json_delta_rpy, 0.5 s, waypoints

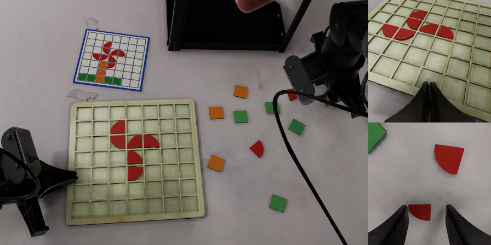R 420 -349 24, 10 -16 -98, 95 30 5, 38. L 251 111 15, 30 -78 -55, -93 -37 2, 0. Camera 5 -1 702, 45 -10 -89, -3 -99 10

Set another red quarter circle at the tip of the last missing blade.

{"right": {"position": {"x": -2.7, "y": -7.5, "z": -2.9}, "rotation": {"roll": -0.9, "pitch": 1.4, "yaw": -1.6}}, "left": {"position": {"x": -12.8, "y": 13.8, "z": -23.6}, "rotation": {"roll": 5.4, "pitch": 3.9, "yaw": 0.5}}}
